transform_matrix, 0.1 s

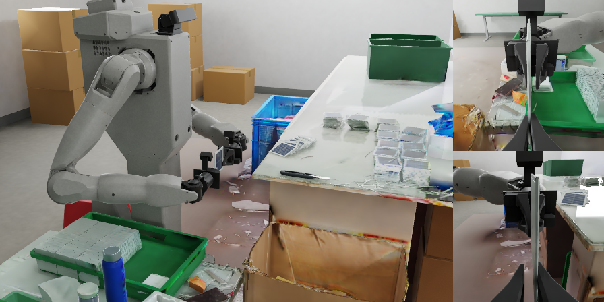R 291 -53 45, 0 100 -1, 100 0 -1, 10. L 295 29 47, 0 -100 -8, -100 0 0, 2. Camera 912 -1659 753, -32 88 -34, 94 34 0
right matrix: 0.009 1.000 0.003 0.291 0.005 -0.003 1.000 -0.053 1.000 -0.009 -0.005 0.045; gripper: 0.010
left matrix: 0.002 -1.000 0.001 0.295 -0.084 -0.001 -0.996 0.029 0.996 0.002 -0.084 0.047; gripper: 0.002

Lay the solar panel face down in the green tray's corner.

right matrix: 0.000 1.000 0.005 0.294 -0.002 -0.005 1.000 -0.049 1.000 0.000 0.002 0.047; gripper: 0.000
left matrix: -0.004 -1.000 0.000 0.295 -0.095 0.001 -0.995 0.030 0.995 -0.004 -0.095 0.046; gripper: 0.000
